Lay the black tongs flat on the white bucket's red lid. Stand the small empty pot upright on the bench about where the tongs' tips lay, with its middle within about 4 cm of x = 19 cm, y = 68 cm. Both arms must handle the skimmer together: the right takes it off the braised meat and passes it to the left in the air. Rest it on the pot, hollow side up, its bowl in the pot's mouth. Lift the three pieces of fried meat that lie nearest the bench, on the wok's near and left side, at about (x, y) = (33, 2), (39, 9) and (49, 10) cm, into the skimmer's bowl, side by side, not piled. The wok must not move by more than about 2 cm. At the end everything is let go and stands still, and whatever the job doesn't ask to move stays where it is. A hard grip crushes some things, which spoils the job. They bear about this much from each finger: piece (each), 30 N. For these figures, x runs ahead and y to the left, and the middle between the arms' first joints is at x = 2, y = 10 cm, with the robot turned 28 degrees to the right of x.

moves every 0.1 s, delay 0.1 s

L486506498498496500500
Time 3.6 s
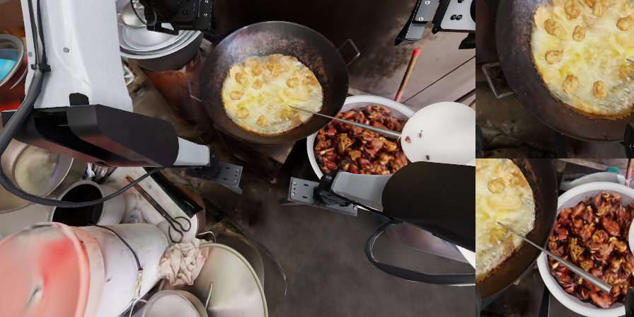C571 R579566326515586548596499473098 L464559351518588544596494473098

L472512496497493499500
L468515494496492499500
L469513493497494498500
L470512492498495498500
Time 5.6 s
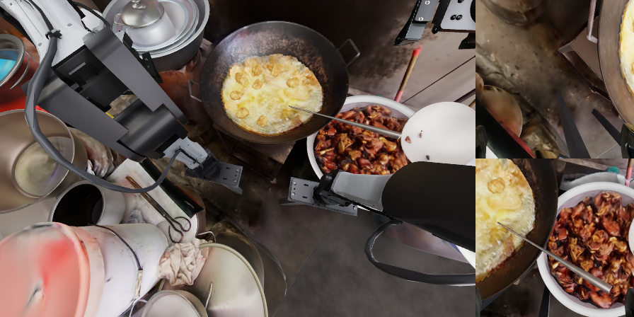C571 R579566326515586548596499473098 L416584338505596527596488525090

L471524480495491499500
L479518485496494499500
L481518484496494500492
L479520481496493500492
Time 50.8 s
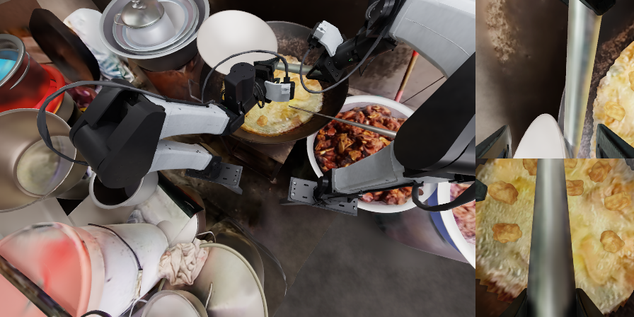C571 R541606354452578541555491583031 L515599350560522577508594467059

L496516497498500504500
L498509498
L499503500
hold
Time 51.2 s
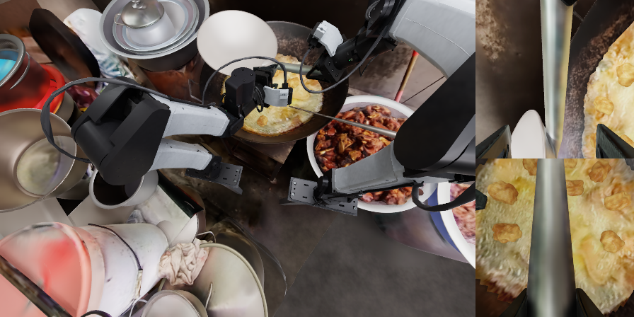C571 R541606354452578541556491583031 L514603350559526576505593465059

hold
L507503511
L514506522500500502500
L512504520
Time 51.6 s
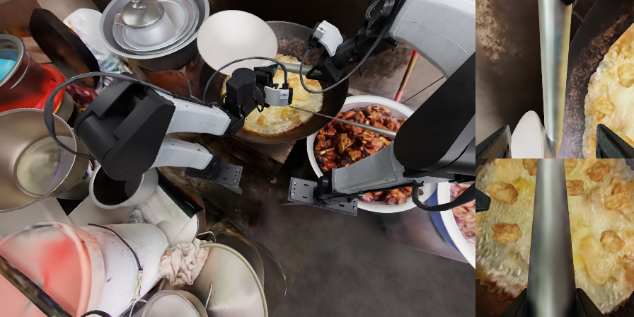C571 R541606354452578541556491583031 L516607351559529576502593463059

L516492523
L516488524503500498500
L516492525
L512491520
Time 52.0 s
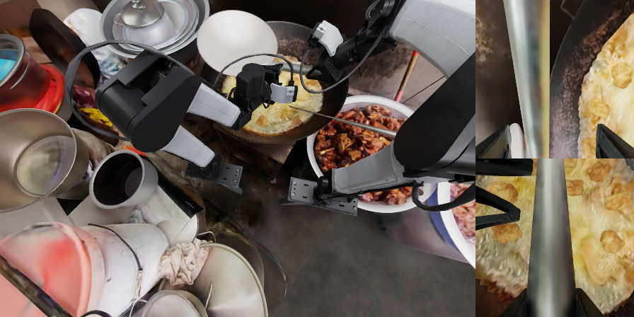C571 R541606354452578541556491583031 L520609357558531575500593462059

L510489518502500498500
L510489517502501498500
L510489516503501498500
L509491515502501498500
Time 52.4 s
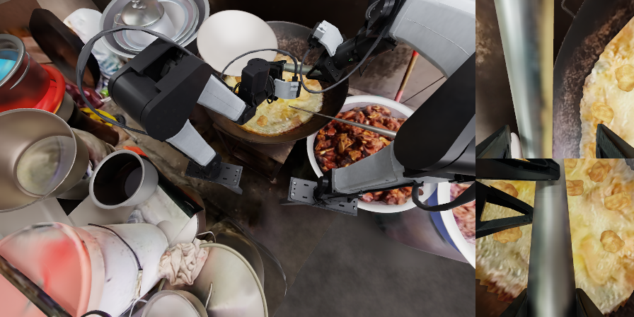C571 R541606354452578541556491583031 L523609360558531576500593463059

L509491514502501497500
L509490514502500497500
L509490514502500497500
L507489513502500497500
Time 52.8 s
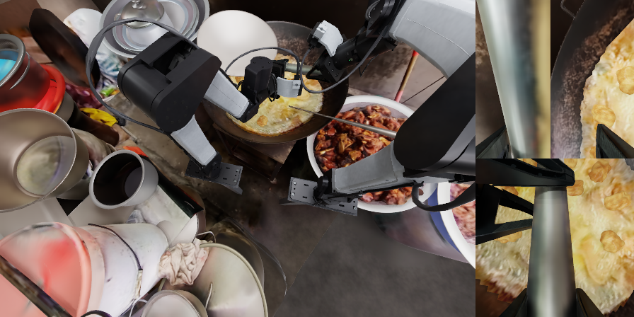C571 R541606354452578541556491583031 L524610362558531575500593463059

L505489511502500497500
L504488509502500498500
L503488508502500498500
L503488508502500497500
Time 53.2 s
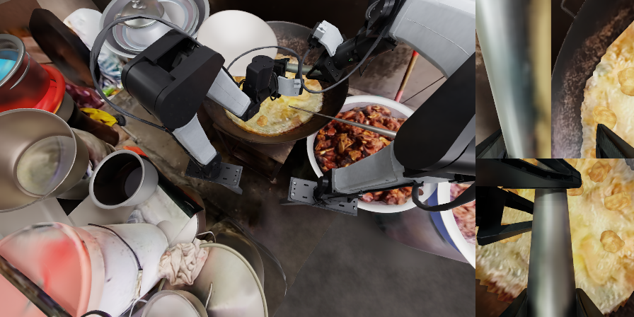C571 R541606354452578541556491583031 L525610363558530576500593463059

L503489508502500497500
L502492506
L502495503
L501498501
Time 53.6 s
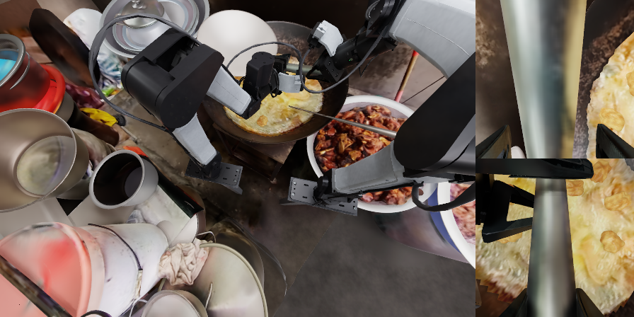C571 R541606354452578541556491583031 L526608365558528576502593464059

hold
hold
L500500501500500500460
L500499501500500500460
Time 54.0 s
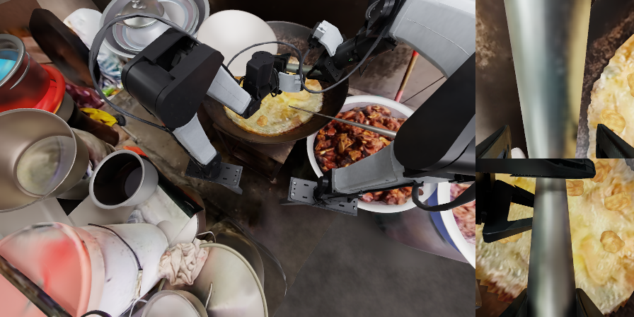C571 R541606354452578541556491583031 L526608365559528576502593464038

L500499500500500500463
L500499500500500500478
L500499500500500500479
L500499500500500500479
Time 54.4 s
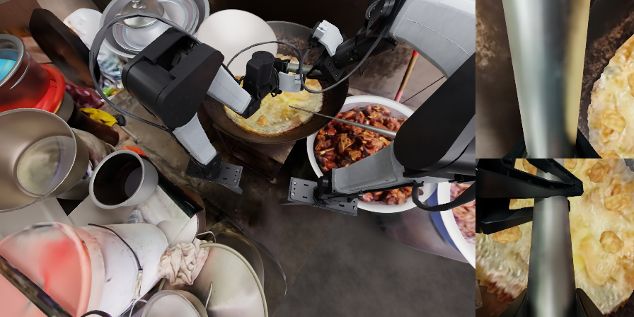C571 R541606354452578541555491583031 L526608365559528576502593464022

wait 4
R500500500500500500514
R501500501500500500513
R501501501499500500512
R509513497495502494500 L500494501504500501490
R517505492493504491500 L500494502505500502490
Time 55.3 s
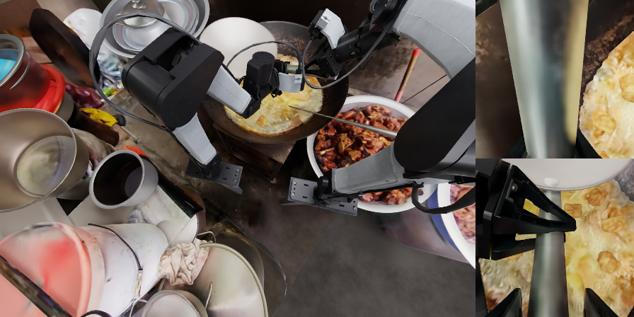C571 R537600356444570544553490584043 L526609364559530574504591460022

R521491488492505490500 L499494502505500502490
R526475485493505489506 L499495502504500502490
R529465485495505488506 L500497501503500502490
R528483490497504488500 L500497501
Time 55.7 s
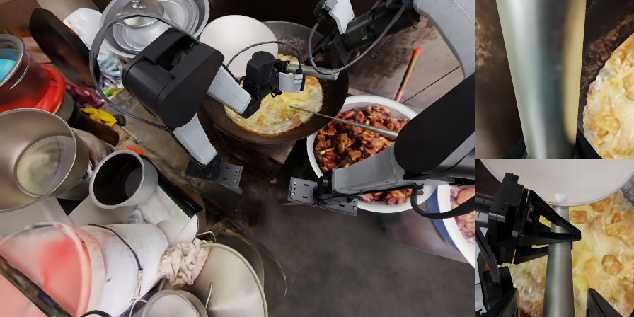C571 R537585352442570541554494584049 L526608365559529575502593462022

R525505495496503487500 L500497501
R522525494492503488500 L500497501
R522530495491504488500 L500497501
R522530496491505488500 L500497501
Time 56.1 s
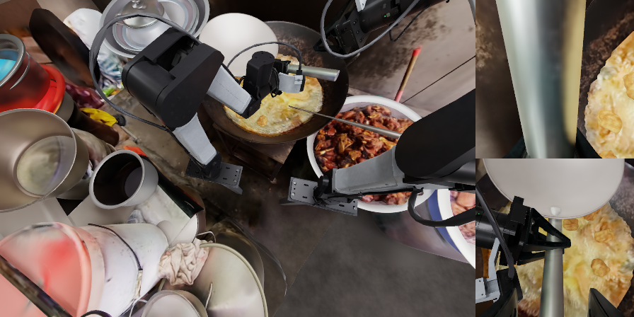C571 R538579352442568545553489584049 L526608365559529575501593463022

R522530496490505488500 L500497501
R520530496490505489500 L500498501
R518527498492504489500 L500497501
R515524498493504491500 L500498501
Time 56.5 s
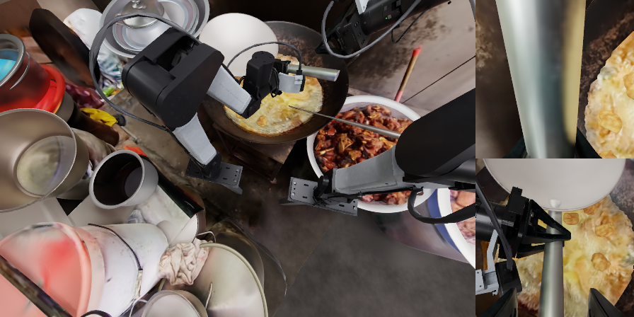C571 R541582351445572543553491584049 L526608365559529575501593463022

R513517498495503492500 L500498501
R510511499497503494500 L500498501
R507506499498502496500 L500498500
R504504499499501498500 L500498500
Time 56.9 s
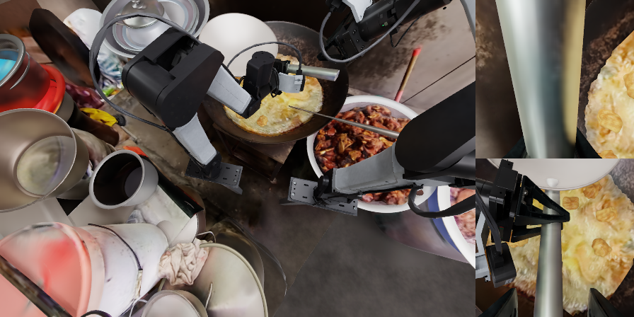C571 R544586351450577541555491583049 L526608365559529575501593463022

R501501500 L500498500
L500498500
L500498500
L500498500
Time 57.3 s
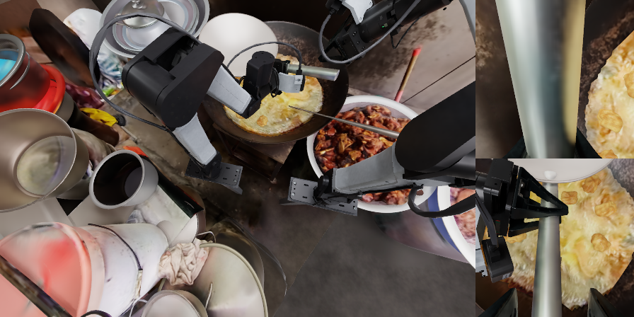C571 R544587351452577541555490583049 L526608365559529575501593463022

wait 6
R505496497499507500506 L487498507501495499490
R510493494498513501506 L473497515501490499490
R512490493498515500500 L469499516500489499490
R515485492499517499507 L463503516499486500490
R516484492500518499507 L462507515498486500490
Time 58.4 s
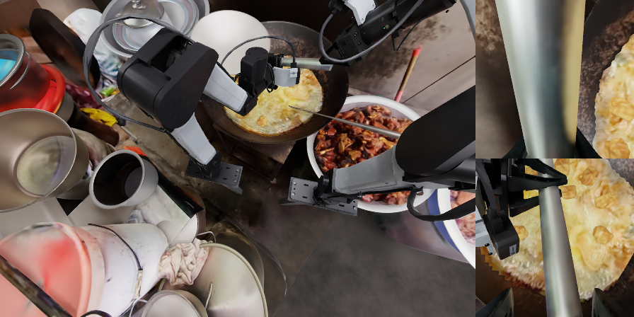C571 R546586349455578543563494577058 L519605370552525582508594466022

R517485491499519499500 L457509515497485500490
R514488493500516499500 L466512509497488501490
R514488493499516499507 L466513508497488501490
R515488492499517499507 L464515509496488501490
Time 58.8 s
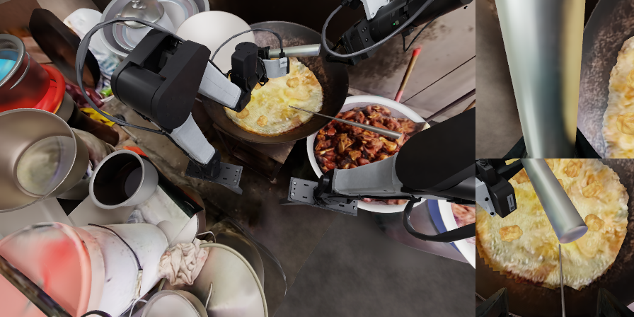C571 R550584347461579547574496568064 L509602377540523589515594470022

R518486492499519499500 L457515512496486501490
R514487492500515499500 L465516508496488501490
R514487492499516499506 L466515507496488501490
R515487491499517499506 L465514508496488501490
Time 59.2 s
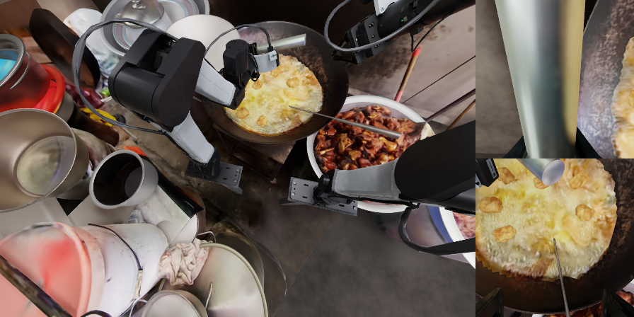C571 R553582346468580550582497557070 L498602382527522594520594472022

R517485490499519499500 L458514512495485500490
R514485491500516499500 L467514508496488501490
R515484491500516499507 L467513507496488500490
R516482491500517498507 L465512508496488500490
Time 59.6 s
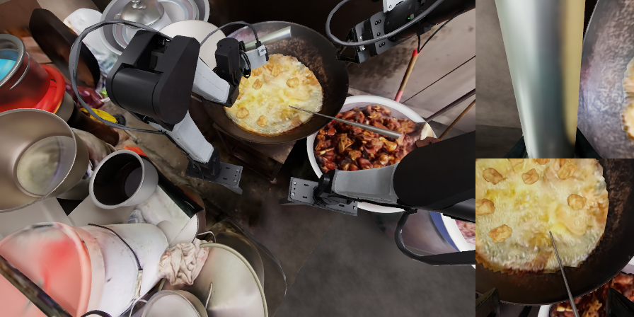C571 R557581344474582551589500545076 L487602385514522597525594475022

R519480491501519498500 L458512511496485500490
R515478494503515497500 L469512508496488500490
R516477494503516497506 L469511506496488500490
R517476493502518497506 L466514505496487500490
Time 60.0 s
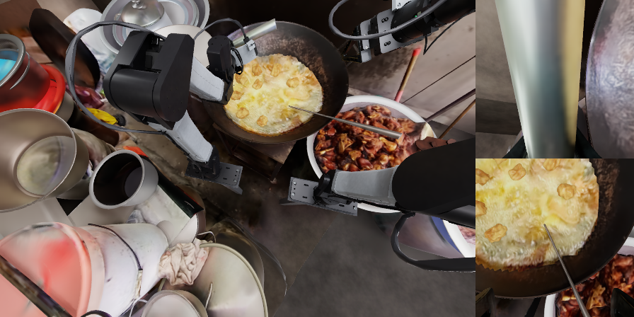C571 R560580341481584551595502533082 L477601388501521598529593480022

R519476491502520497500 L457514506496485500490
R520475491502521497507 L453513504496483500490
R521474490502522497507 L453513502496483499490
R521474490502522497500 L454514500495483499490
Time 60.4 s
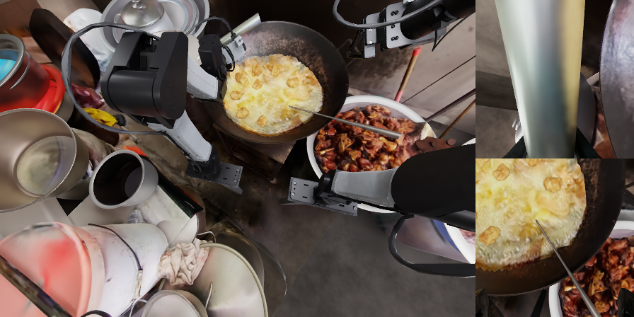C571 R564578339490586551599502516091 L463600390485520597534593486022

R521475490502522497507 L454515497495483499490
R521475490502522497507 L454514495496483499490
R521476490502522497500 L454513493496483499490
R517479493503517497500 L468514494496488499490
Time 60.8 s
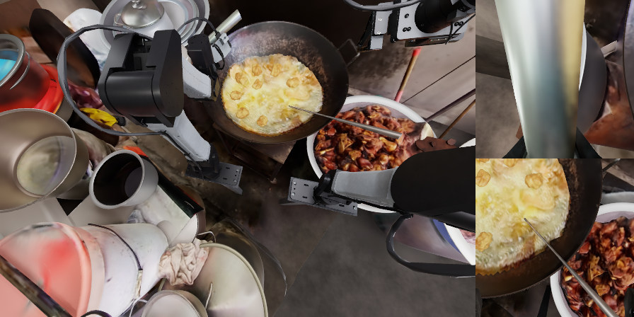C571 R569574337499587549600502498098 L448600389468521592537592492022

R513483495503511497500 L469514491496488499490
R509485497503507497500 L466514489496488499490
R507486498503505496500 L458514485496485499490
R507487498503504496500 L467514487495488499490
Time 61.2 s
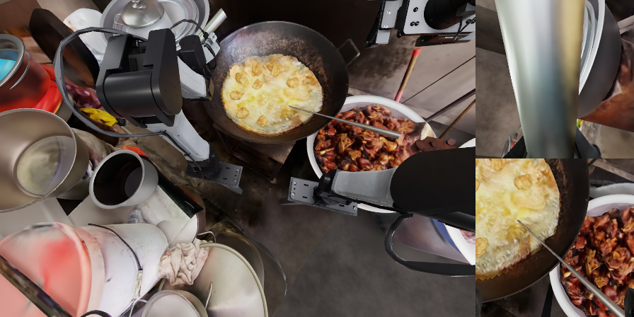C571 R571573336502587549600502491098 L437600388456520587539592499022

R506487498503504497500 L468514485495488499490
R504489498503503497500 L467513483496488499490
R503492498502502498500 L460513480496486499490
R502495498 L469513483496489499490
